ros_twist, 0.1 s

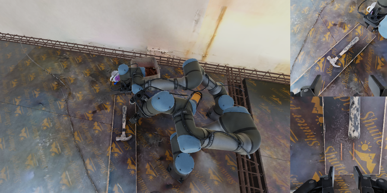R 683 138 176, 0 0 -100, 71 70 0, 41. L 352 346 496, 49 1 -87, -1 -100 -2, 88. Camera 52 618 1235, 38 -43 -82, -75 -66 0

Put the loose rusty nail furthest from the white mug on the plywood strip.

right_twist: {linear: {x: 0.001, y: 0.001, z: -0.018}, angular: {x: 0.00, y: 0.00, z: 0.00}}
right_gripper: {position: 0.040}
left_twist: {linear: {x: 0.000, y: 0.000, z: 0.000}, angular: {x: 0.00, y: 0.00, z: 0.00}}
left_gripper: {position: 0.088}
